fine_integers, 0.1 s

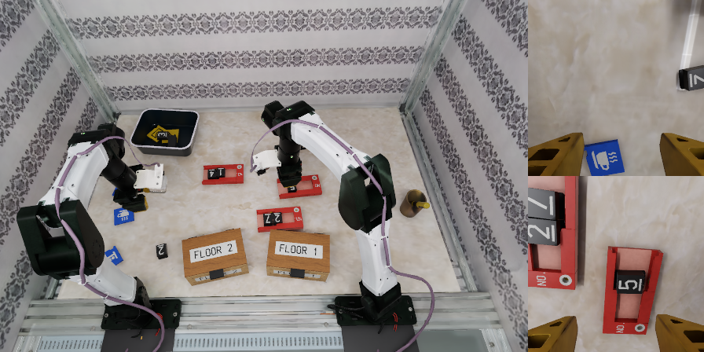R 350 -86 129, 2 6 -100, 98 20 3, 46. L 280 309 134, 1 -20 -98, -100 -7 0, 46. Camera -167 -41 893, 56 2 -83, -1 -100 -3
35034,-8627,12883,-19743,-24169,-933,4624,28020,30852,13422,21888,-20499,2176,4566

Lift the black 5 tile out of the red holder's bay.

37107,-9744,10894,-19379,-24659,-44,6178,28016,30849,13424,21899,-20499,2157,4573
